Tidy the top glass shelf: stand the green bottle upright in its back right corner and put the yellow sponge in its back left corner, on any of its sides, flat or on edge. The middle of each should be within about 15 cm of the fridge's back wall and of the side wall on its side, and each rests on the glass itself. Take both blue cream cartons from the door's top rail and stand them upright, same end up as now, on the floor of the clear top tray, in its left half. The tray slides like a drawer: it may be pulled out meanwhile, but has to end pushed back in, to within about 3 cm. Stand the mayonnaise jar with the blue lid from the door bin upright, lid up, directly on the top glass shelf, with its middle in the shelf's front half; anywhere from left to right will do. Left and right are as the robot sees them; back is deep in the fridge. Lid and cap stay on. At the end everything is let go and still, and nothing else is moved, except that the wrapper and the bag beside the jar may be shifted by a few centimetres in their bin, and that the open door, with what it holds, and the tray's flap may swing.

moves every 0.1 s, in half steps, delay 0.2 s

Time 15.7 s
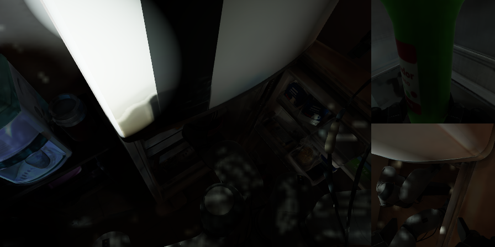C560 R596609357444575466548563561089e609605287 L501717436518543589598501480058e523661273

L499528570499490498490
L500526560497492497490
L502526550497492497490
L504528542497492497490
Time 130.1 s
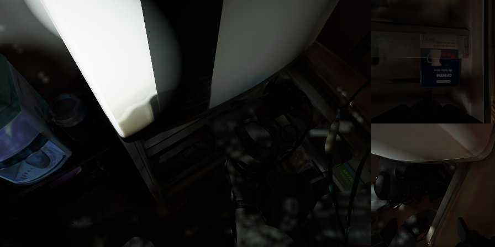C560 R596609357444575466548563561089e609605287 L585646362582518554445500583000e513626210

L487552493499482506500
L500550500499482506500
L510540509501486504500
L518530513501490502500
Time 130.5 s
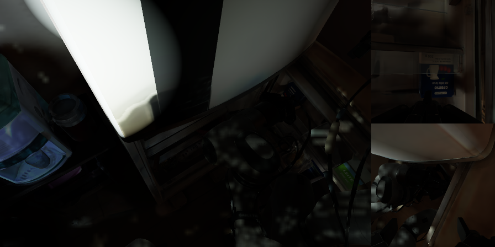C560 R596609357444575466548563561089e609605287 L581652360578521559439501580000e511626206

L521516515504492501500
L524506520504494499500
L525500523504494499500
L525500525504494499500
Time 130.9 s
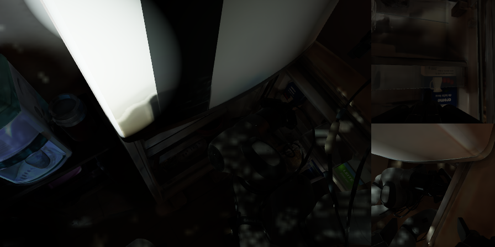C560 R596609357444575466548563561089e609605287 L583657359575524562436501577000e513629205

L524498520
L523498514
L522500510
L521502505
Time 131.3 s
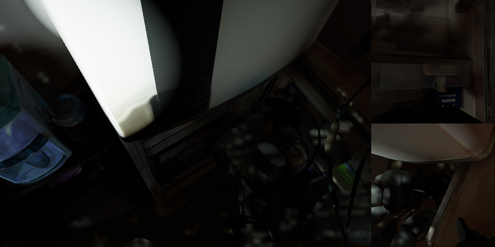C560 R596609357444575466548563561089e609605287 L586657359575523563436501577000e514630205

L520504503
L521506499
L518506500
L517506496
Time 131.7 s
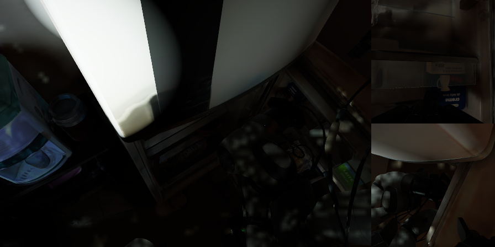C560 R596609357444575466548563561089e609605287 L588656359574523563435500576000e514631205

L518506494
L518504494
L516504494
L513504499
